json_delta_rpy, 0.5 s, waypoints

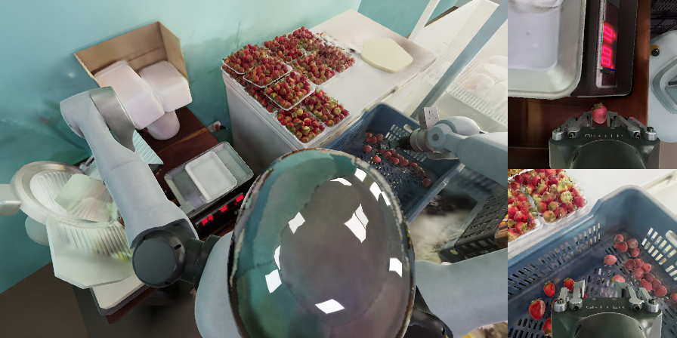R 562 -325 306, 47 15 -87, 32 -95 1, 50. L 145 359 20, 5 -4 -100, -61 -79 0, 23. Camera -56 36 1045, 49 11 -87, 22 -98 0

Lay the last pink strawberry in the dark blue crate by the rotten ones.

{"right": {"position": {"x": -76.0, "y": 102.6, "z": 69.2}, "rotation": {"roll": 2.8, "pitch": -4.1, "yaw": 12.7}, "grip": 0.50}, "left": {"position": {"x": 5.0, "y": -0.1, "z": 103.1}, "rotation": {"roll": -1.2, "pitch": 1.1, "yaw": 0.1}, "grip": 0.22}}
